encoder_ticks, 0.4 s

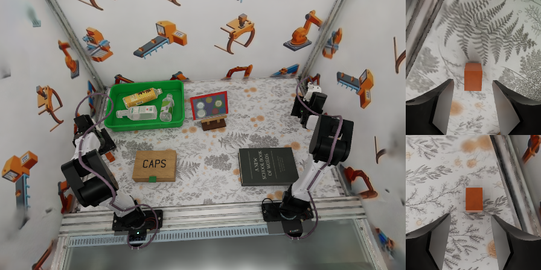R joints -22 109 59 20 -7 -3, 474 -475 62, 84 -20 -50, -23 -97 1, 54. L joints 27 88 55 -29 -4 -3, 296 465 62, 39 26 -88, 55 -83 0, 53. Camera -193 27 950, 52 -1 -85, -5 -100 -2
1803,3284,2717,2278,1964,2012,54,2360,3050,2679,1717,2006,2009,53

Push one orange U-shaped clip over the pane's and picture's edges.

1803,3284,2717,2278,1964,2012,54,2360,3059,2661,1746,2017,2024,54
